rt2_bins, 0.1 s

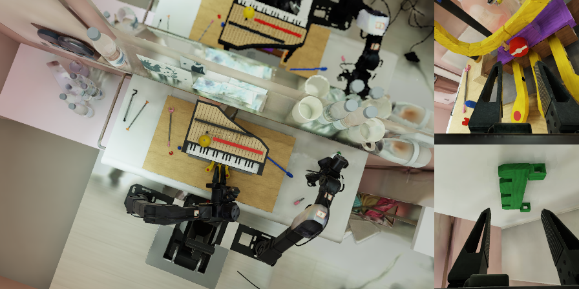R 495 -451 57, 38 -34 -86, 66 75 0, 48. L 297 17 153, 95 26 -19, 6 -71 -70, 31. Camera 329 46 1296, 6 2 -100, 36 -93 0

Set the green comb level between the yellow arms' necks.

0 129 127 122 128 128 128 131 128 128 128 128 128 128 181
